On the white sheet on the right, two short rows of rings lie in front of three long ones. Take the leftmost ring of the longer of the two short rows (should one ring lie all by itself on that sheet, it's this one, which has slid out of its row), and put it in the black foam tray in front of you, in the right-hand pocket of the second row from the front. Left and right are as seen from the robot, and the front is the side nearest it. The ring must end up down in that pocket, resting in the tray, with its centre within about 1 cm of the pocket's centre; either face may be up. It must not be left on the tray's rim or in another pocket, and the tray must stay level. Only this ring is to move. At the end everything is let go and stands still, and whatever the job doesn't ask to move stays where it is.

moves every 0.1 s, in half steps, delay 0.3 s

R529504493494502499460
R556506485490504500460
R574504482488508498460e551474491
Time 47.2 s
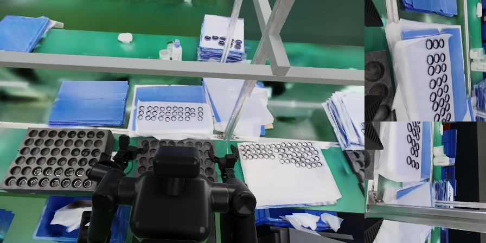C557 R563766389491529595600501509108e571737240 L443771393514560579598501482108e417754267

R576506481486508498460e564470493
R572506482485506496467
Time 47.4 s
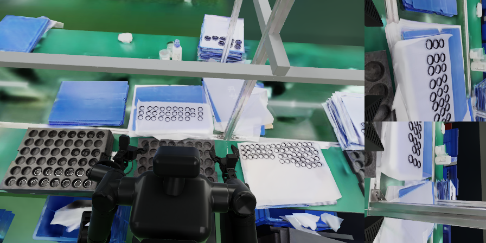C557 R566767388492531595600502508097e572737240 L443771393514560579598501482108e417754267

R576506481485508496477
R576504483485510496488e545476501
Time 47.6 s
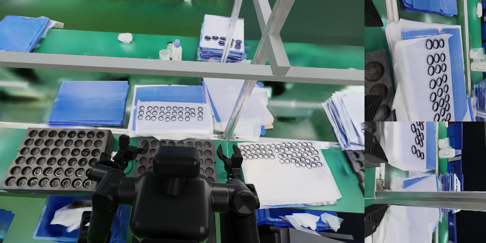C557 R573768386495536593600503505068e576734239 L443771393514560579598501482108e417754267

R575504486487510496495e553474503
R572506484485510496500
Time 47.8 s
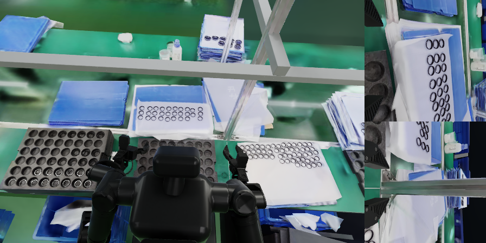C557 R580769385497541591600503502048e580732239 L443771393514560579598501482108e417754267

R576510483484512499500
R577504489486512498500
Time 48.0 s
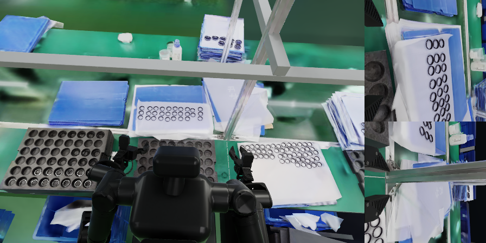C557 R588769383501546589600502498041e584731239 L443771393514560579598501482108e417754267

R578504491486514500500e535498518
R580504491486516500500e538498522
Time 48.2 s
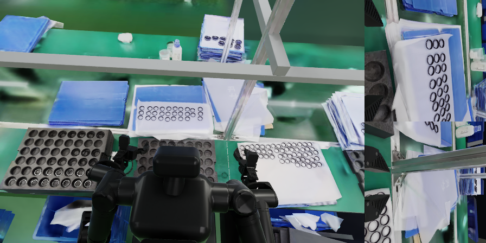C557 R595771381504551586600502494040e587729240 L443771393514560579598501482108e417754267

R580506491486516498500
R578504493486518500500
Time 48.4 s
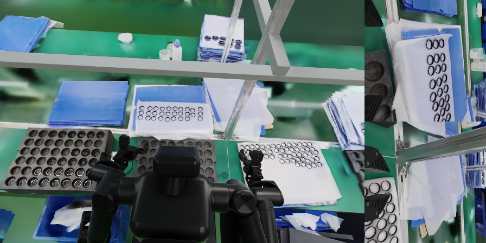C557 R602772379507556582599502490040e589730241 L443771393514560579598501482108e417754267

R576504495486518502500
R578504495486518502500
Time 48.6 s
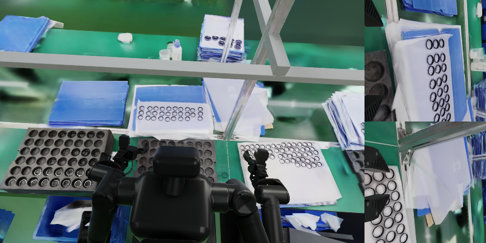C557 R609773378512561578599502484040e593730244 L443771393514560579598501482108e417754267

R576506495484520503500
R577504497484520503500
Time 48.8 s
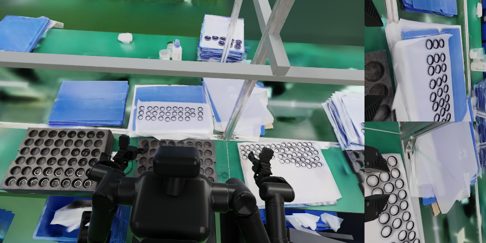C557 R617775376516566574597502477040e596731247 L443771393514560579598501482108e417754267

R575504502487522504500
R577506499487524504500
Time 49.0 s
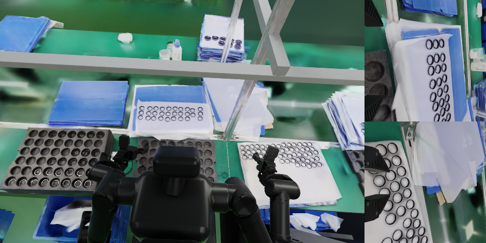C557 R624776375520570568596501471040e599733251 L443771393514560579598501482108e417754267

R575508500485524507500
R573508500485522509500
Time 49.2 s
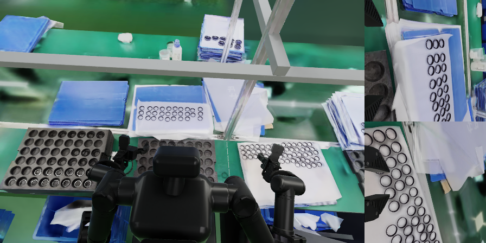C557 R631777374524575562593501463040e602735257 L443771393514560579598501482108e417754267

R545504503493514505500e533482527
R537504502494512503500e529478517
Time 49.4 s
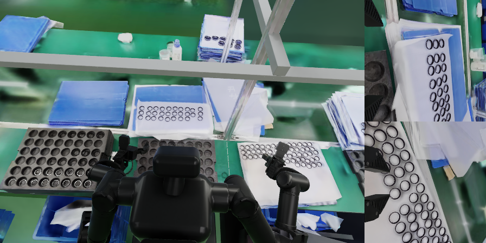C557 R639778373527579555589500455040e605735263 L443771393514560579598501482108e417754267

R536512496491514506500
R540510497491514506500
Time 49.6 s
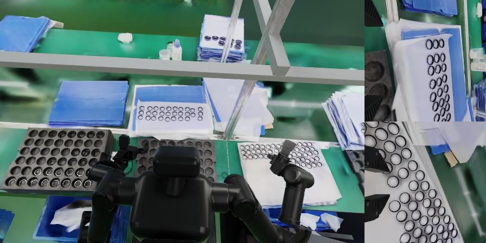C557 R645779373529582550586501449040e609735267 L443771393514560579598501482108e417754267

R531504501492510503500
R525504502494510503500
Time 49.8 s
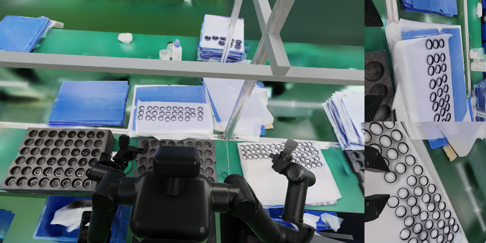C557 R649780373530583546584500445040e612733269 L443771393514560579598501482108e417754267

R519504503496508503500
R516504501496506503500
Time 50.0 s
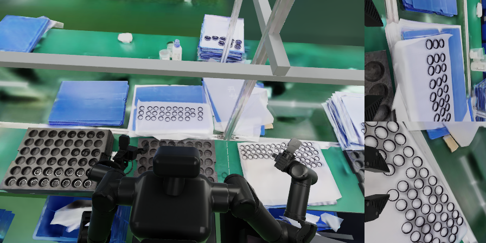C557 R653781373531585542581500441040e614731272 L443771393514560579598501482108e417754267

R514502502496506503500
R514502502496506503500
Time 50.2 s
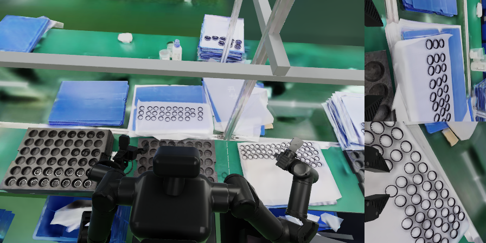C557 R655781373531586540579500439040e615730273 L443771393514560579598501482108e417754267

R514502502498506502500
R514500502498506502500
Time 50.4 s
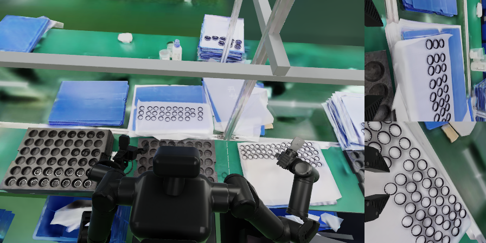C557 R656782372531587538578500437040e616730275 L443771393514560579598501482108e417754267

R507500503
R503498504
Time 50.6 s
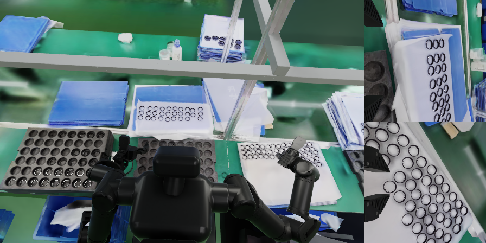C557 R658782372531588536576500435040e617729276 L443771393514560579598501482108e417754267

hold
hold
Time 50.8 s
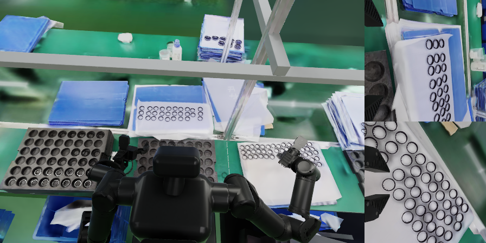C557 R659782372531588535575500434040e617729277 L443771393514560579598501482108e417754267

hold
R509518507
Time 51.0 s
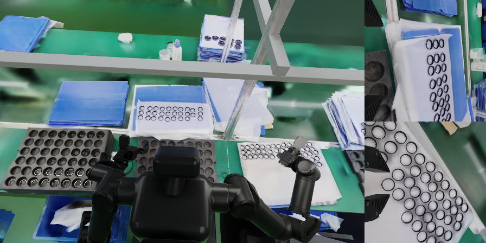C557 R659782373531588535575500434040e618729277 L443771393514560579598501482108e417754267

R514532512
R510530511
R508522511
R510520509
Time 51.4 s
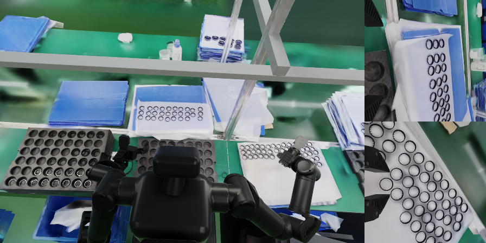C557 R660784373531588535575500434040e618729277 L443771393514560579598501482108e417754267

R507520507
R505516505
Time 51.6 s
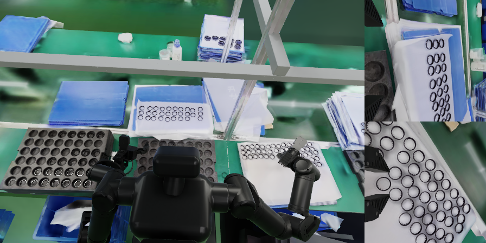C557 R661787374531588535575500434040e618729278 L443771393514560579598501482108e417754267

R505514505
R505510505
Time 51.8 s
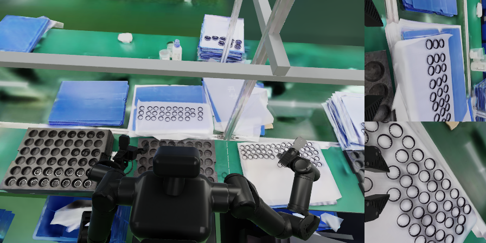C557 R662789375531588535575500434040e618729279 L443771393514560579598501482108e417754267

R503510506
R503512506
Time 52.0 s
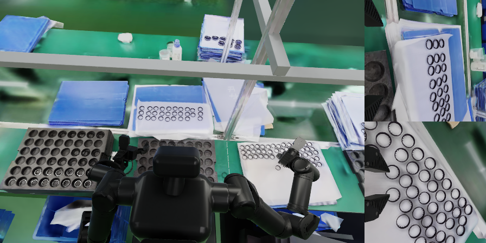C557 R663791375531588535575500434040e618729279 L443771393514560579598501482108e417754267

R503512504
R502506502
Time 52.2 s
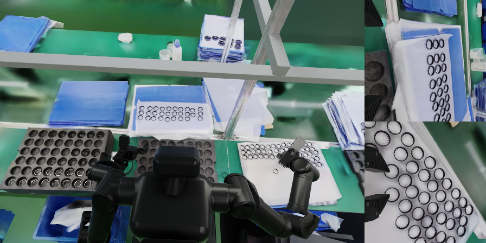C557 R663792376531588535575500434040e618729280 L443771393514560579598501482108e417754267

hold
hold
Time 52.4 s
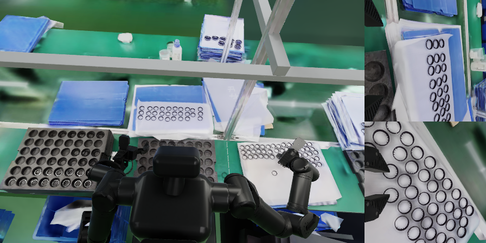C557 R663793376531588535575500434040e618729280 L443771393514560579598501482108e417754267

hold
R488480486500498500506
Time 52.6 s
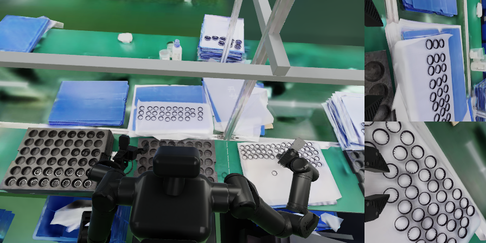C557 R664794376531589535575500434040e618730280 L443771393514560579598501482108e417754267

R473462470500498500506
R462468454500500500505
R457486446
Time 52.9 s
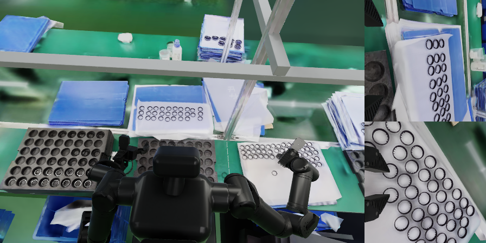C557 R663793376531589535575500434040e618730280 L443771393514560579598501482108e417754267

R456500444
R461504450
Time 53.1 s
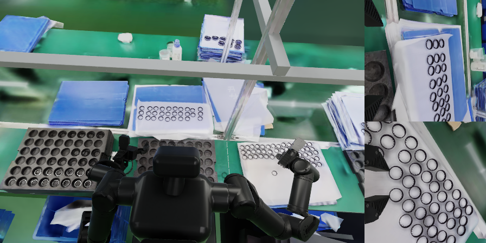C557 R660789373531588535575500434044e616730277 L443771393514560579598501482108e417754267

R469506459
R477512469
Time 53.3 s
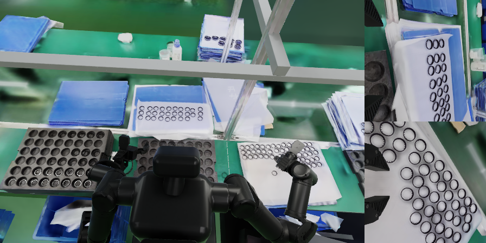C557 R656787368531588535575500434045e613732272 L443771393514560579598501482108e417754267

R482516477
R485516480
